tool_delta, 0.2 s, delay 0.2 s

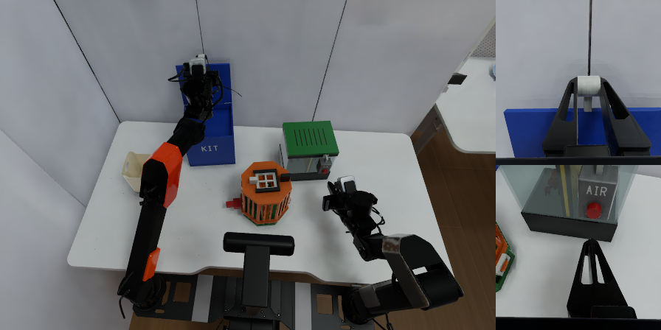R 265 819 463, -21 34 91, 97 0 23, 0. L -141 578 775, -6 -23 97, 100 0 6, 20. Camera 933, 0 84 55, 100 0 0

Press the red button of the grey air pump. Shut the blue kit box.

R515500472500500500500 L509500459501492499480
